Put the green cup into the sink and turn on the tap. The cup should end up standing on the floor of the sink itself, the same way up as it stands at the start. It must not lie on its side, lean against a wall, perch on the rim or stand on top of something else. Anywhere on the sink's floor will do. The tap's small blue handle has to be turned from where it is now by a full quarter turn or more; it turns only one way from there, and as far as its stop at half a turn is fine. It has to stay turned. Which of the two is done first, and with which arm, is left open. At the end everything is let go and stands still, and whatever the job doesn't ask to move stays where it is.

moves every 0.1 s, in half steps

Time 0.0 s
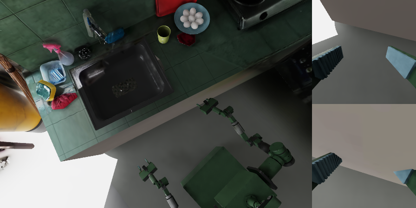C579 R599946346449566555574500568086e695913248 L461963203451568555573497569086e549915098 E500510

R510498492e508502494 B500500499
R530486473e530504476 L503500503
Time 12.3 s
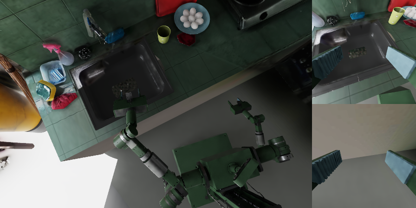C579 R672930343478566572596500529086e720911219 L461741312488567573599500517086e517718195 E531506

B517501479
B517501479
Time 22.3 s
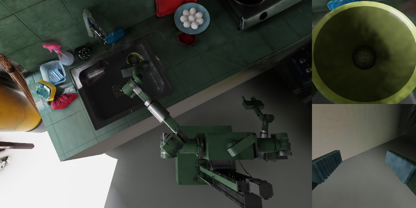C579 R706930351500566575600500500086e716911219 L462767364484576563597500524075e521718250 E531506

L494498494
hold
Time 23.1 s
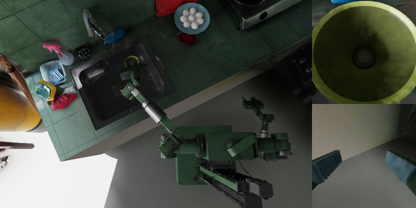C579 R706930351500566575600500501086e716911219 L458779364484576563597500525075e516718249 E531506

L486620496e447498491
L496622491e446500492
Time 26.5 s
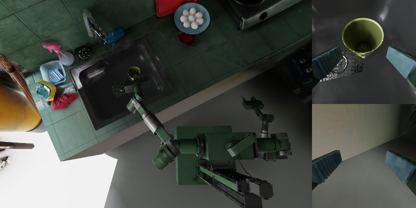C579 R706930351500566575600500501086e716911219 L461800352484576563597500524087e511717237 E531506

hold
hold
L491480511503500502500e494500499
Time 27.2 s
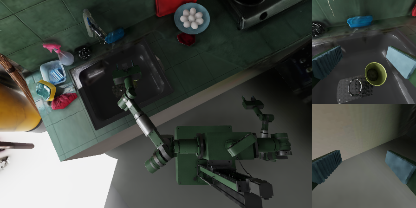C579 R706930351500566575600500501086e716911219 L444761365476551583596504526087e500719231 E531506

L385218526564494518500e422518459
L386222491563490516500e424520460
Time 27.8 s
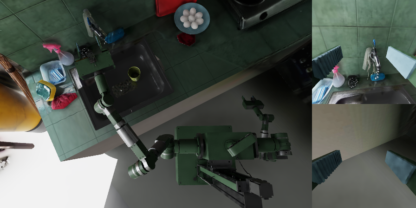C579 R706930351500566575600500501086e716911219 L416696358464499593593500536087e483724222 E531506

L498496496
hold
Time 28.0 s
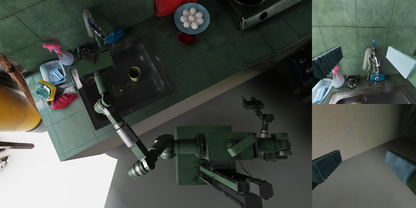C579 R706930351500566575600500501086e716911219 L416696358464499593593500536087e483724222 E531506

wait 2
L495500511
L492500521
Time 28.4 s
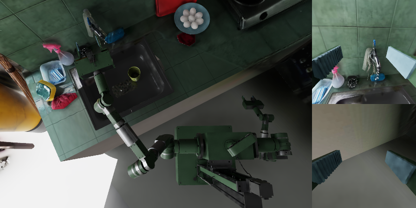C579 R706930351500566575600500501086e716911219 L416696360464499593593500536087e482724223 E531506

L496502514
L496502514
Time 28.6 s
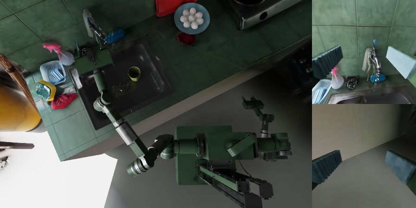C579 R706930351500566575600500501086e716911219 L415696361464499593593500536087e481724225 E531506

L494500517
L495502516
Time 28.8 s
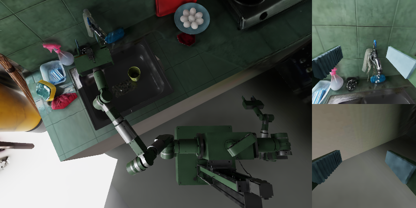C579 R706930351500566575600500501086e716911219 L415696363464499593593500536087e481723226 E531506

L496500514
L494500513
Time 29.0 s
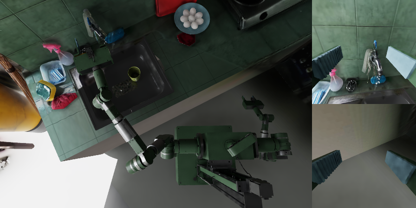C579 R706930351500566575600500501086e716911219 L414696365464499593593500536087e480723228 E531506

L494502513
L497502512
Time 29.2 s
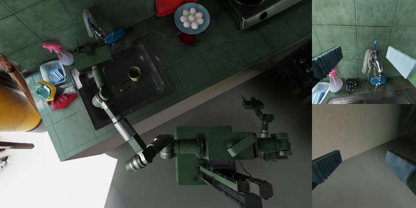C579 R706930351500566575600500501086e716911219 L414696366464499593593500536087e480723229 E531506

L498500511
L496500510
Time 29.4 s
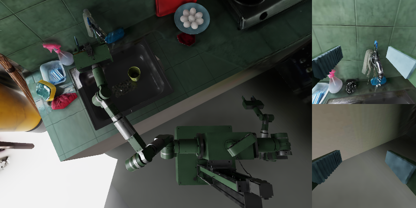C579 R706930351500566575600500501086e716911219 L413696367464499593593500536087e479723230 E531506

L496500510
L496502510
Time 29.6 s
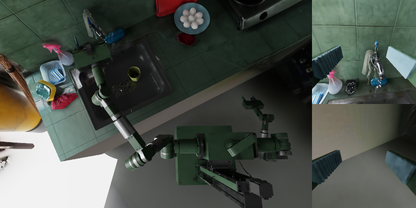C579 R706930351500566575600500501086e716911219 L413696368464499593593500536087e479723231 E531506

L497502508
L497502508
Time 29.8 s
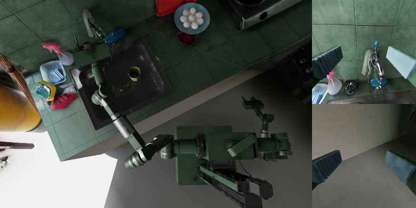C579 R706930351500566575600500501086e716911219 L413696369464499593593500536087e479723232 E531506

L497500508
L497500508
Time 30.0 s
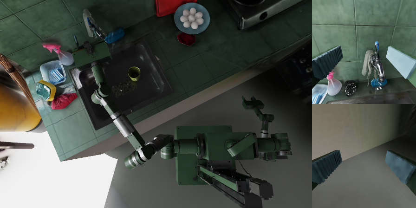C579 R706930351500566575600500501086e716911219 L413696370464499593593500536087e478723233 E531506

L497500508
L496500510
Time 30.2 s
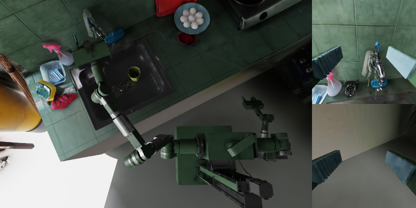C579 R706930351500566575600500501086e716911219 L412696370464499593593500536087e478723234 E531506

L496500510
L497502508
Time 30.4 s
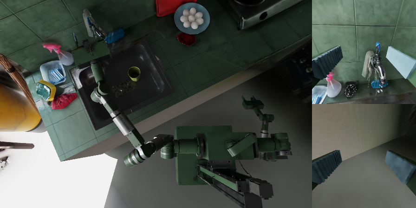C579 R706930351500566575600500501086e716911219 L412696371464499593593500536087e478724234 E531506

L498502503
hold
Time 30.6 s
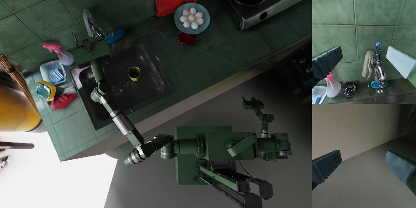C579 R706930351500566575600500501086e716911219 L412696372464499593593500536087e478724235 E531506

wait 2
L495498509497500501500
L491494518
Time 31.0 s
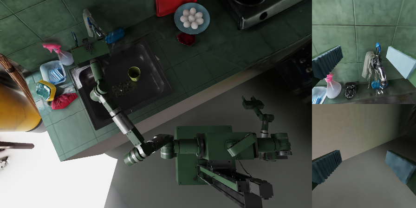C579 R706930351500566575600500501086e716911219 L411695373464500593593501536087e478723237 E531506

L488498519
L487502513
